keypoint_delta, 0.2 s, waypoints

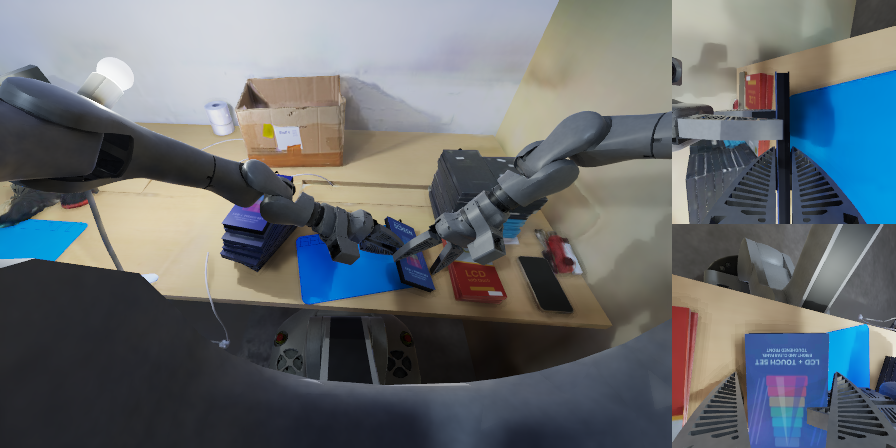R 202 577 394, -52 85 -3, -85 -52 -5, 118. L 160 565 435, 84 54 5, -54 84 -3, 18. Base. Head 0 47. Camera 623, 0 73 68, 100 0 0

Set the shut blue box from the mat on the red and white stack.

R512482500505501499497497498 L500500500502497500497504500 B500500500 E500499
